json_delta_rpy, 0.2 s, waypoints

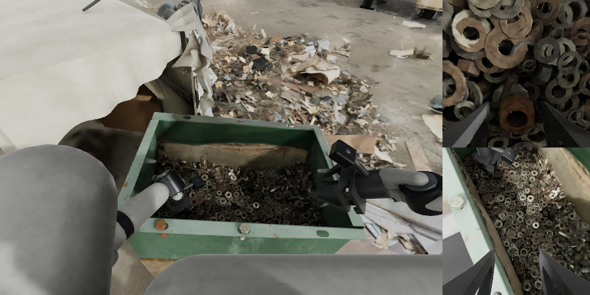R 352 -166 340, 35 65 -67, 88 -48 0, 42. L 447 206 59, 7 -9 -99, -78 -62 0, 49. Base. Camera 63 58 779, 69 1 -72, 0 -100 -1

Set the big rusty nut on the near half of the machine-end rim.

{"right": {"position": {"x": 0.0, "y": -0.1, "z": 0.0}, "rotation": {"roll": 0.0, "pitch": -0.1, "yaw": 0.0}, "grip": 0.48}, "left": {"position": {"x": -1.6, "y": 1.6, "z": -2.6}, "rotation": {"roll": 0.3, "pitch": 0.2, "yaw": 0.0}, "grip": 0.56}, "base": {"forward": 0.0, "left": 0.1, "turn_left": 0.0}}
